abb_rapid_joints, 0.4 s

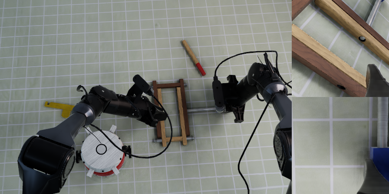R joints 3 116 -76 22 56 -101, 375 -214 15, -3 26 -96, 100 3 -2, 20. L joints -22 119 -72 -71 48 78, 350 -18 51, 2 -78 -63, -76 -42 50, 22. Camera -5 42 1074, 37 -2 -93, -4 -100 0
T_ROB_R: MoveAbsJ [3.0,115.5,-76.3,22.0,55.7,-101.4], vmax, fine, tool0;
T_ROB_R: g_MoveTo 19.5;
T_ROB_L: MoveAbsJ [-22.4,118.8,-72.0,-71.0,47.8,78.2], vmax, fine, tool0;
T_ROB_L: g_MoveTo 22.1;

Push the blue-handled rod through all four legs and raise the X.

T_ROB_R: g_MoveTo 0.0;
T_ROB_L: MoveAbsJ [-22.1,119.6,-78.3,-49.7,47.0,91.7], vmax, fine, tool0;
T_ROB_L: g_MoveTo 22.4;
